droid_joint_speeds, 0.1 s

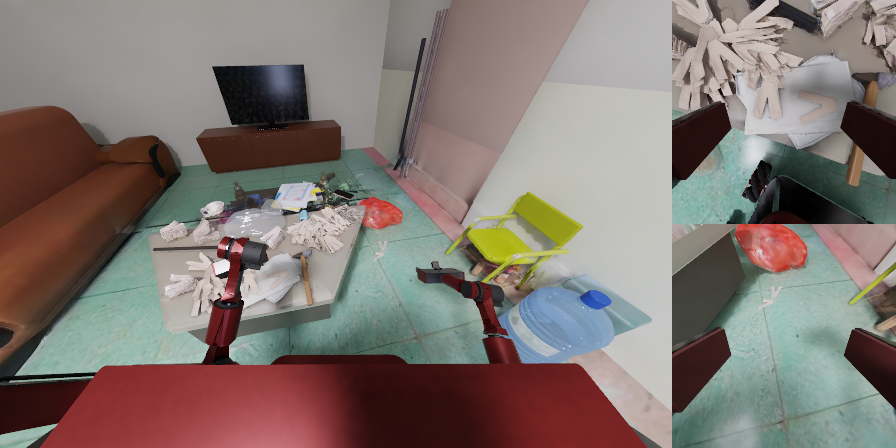R joints 110 -76 -85 -78 18 52 -10, 627 -434 39, 74 -1 -67, 0 -100 1, 91. L joints -103 -109 117 -117 38 115 -35, 535 351 196, 42 23 -88, 48 -88 0, 92. Torso joints 270. Base. Camera 91 0 808, 75 1 -66, 0 -100 -1

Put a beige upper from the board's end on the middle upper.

[0.00, 0.00, 0.00, 0.00, 0.00, 0.00, 0.00, 0.01, 0.04, 0.06, -0.05, 0.08, -0.08, -0.10, -0.10, 0.00, 0.000, 0.000, 0.000, 0.00]
